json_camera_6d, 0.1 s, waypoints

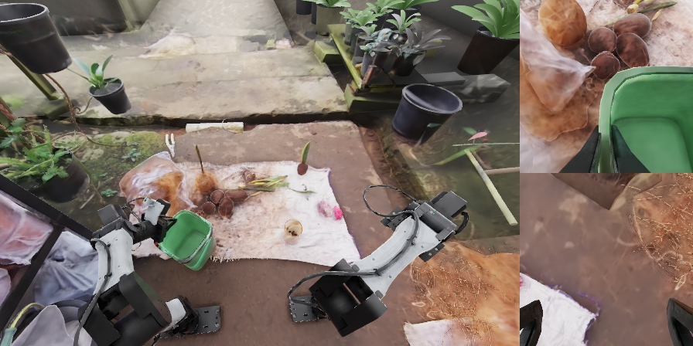R 451 192 635, 41 36 84, 54 65 -54, 94. L -319 173 750, 43 -9 90, 87 32 -38, 8. Camera 842, -3 -63 -78
{"right": {"position": [0.451, 0.192, 0.635], "rotation": [0.739, -0.671, -0.069, 0.538, 0.648, -0.539], "gripper": 0.094}, "left": {"position": [-0.319, 0.173, 0.750], "rotation": [0.257, -0.942, -0.214, 0.866, 0.323, -0.382], "gripper": 0.008}}

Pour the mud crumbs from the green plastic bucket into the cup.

{"right": {"position": [0.452, 0.191, 0.635], "rotation": [0.740, -0.669, -0.069, 0.538, 0.650, -0.536], "gripper": 0.093}, "left": {"position": [-0.320, 0.179, 0.759], "rotation": [0.277, -0.935, -0.221, 0.868, 0.342, -0.360], "gripper": 0.000}}
